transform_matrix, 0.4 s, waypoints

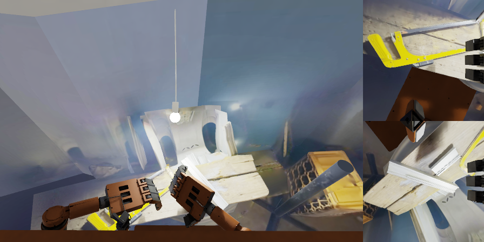R 347 -70 129, 11 -55 -83, -99 0 -13, 114, tips -129 -30 147, -227 -163 111, -203 -195 108, -176 -221 96. L 263 217 139, -35 39 -85, 88 -18 -44, 121, tips -132 38 143, -216 177 107, -192 209 104, -161 232 94. Base. Camera 84 -1 981, 66 0 -75, 0 -100 0
right matrix: -0.066 -0.992 0.109 0.347 -0.838 -0.004 -0.546 -0.070 0.542 -0.127 -0.830 0.129; gripper: 0.114; thumb: -0.129 -0.030 0.147; index: -0.227 -0.163 0.111; middle: -0.203 -0.195 0.108; ring: -0.176 -0.221 0.096
left matrix: 0.323 0.878 -0.353 0.263 0.905 -0.178 0.385 0.217 0.276 -0.444 -0.853 0.139; gripper: 0.121; thumb: -0.132 0.038 0.143; index: -0.216 0.177 0.107; middle: -0.192 0.209 0.104; ring: -0.161 0.232 0.094
base: 0.000 0.000 0.000

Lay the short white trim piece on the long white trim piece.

right matrix: -0.066 -0.992 0.108 0.346 -0.838 -0.004 -0.546 -0.071 0.542 -0.126 -0.831 0.129; index: -0.227 -0.162 0.111; middle: -0.203 -0.194 0.109; ring: -0.175 -0.220 0.096
left matrix: 0.321 0.877 -0.356 0.264 0.907 -0.177 0.382 0.216 0.272 -0.446 -0.853 0.139; thumb: -0.131 0.038 0.143; ring: -0.160 0.232 0.094
base: 0.020 0.003 0.002
